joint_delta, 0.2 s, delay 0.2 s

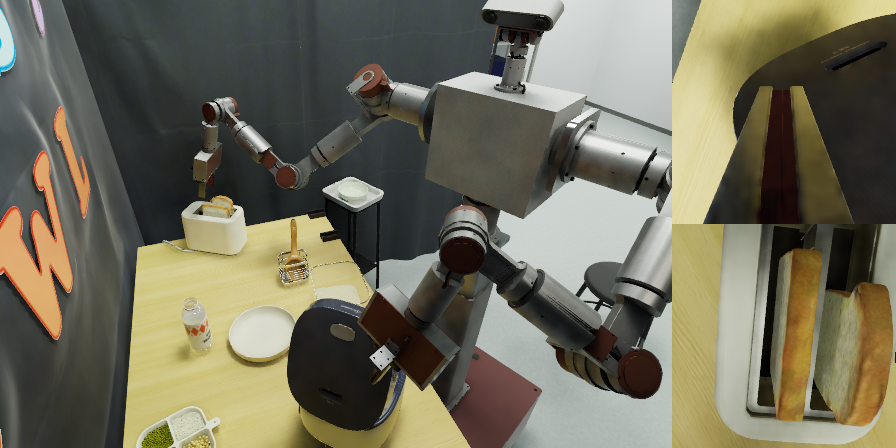R joints 138 -62 -32 -79 -27 110 -25, 398 -856 278, 15 -18 -97, -76 -65 0, 75. L joints -142 -87 142 -94 -40 102 -64, 589 142 378, 26 -24 -94, -3 -97 24, 0. Torso joints 140. Base. Camera 949 414 1010, -57 -60 -56, -72 69 0

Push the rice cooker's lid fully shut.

R500500500500500500500501 L550395614453572538351500 B500500503
